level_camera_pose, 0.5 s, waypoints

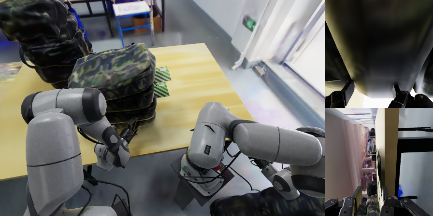R 546 973 473, -41 5 91, -1 100 -6, 40. L -148 850 579, 46 -1 89, 0 -100 -1, 67. Camera 1000, 0 79 62, 100 0 0
R636743368459505591499600494040 L463713395546499589500400499067

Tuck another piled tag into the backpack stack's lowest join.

R635747376460500592500600500040 L466714403547500588500400500066
